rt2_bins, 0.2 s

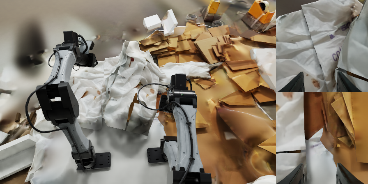R 175 -196 171, 40 6 -91, -26 -95 -17, 40. L 466 163 205, 53 -27 -81, -30 -95 12, 40. Camera -185 -38 838, 56 -4 -82, -9 -100 -1

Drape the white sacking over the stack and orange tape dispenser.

0 140 116 141 123 126 131 139 113 141 139 133 130 136 139
